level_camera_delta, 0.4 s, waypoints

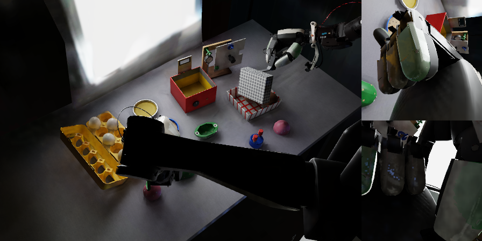R 317 803 902, -78 1 -63, 61 -27 -75, 18, tips 37 92 76, 40 49 81, 23 72 13, 39 70 1, 56 70 -11. L -102 875 592, -32 94 10, 32 1 95, 61, tips 22 -117 78, 20 -29 82, 15 -74 14, 32 -74 2, 48 -75 -9. Camera 959, 0 78 63, 100 0 0

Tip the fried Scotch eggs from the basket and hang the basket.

R485451496511502489482t500500500i500500500 L500500500500500500497t500500500i500500500
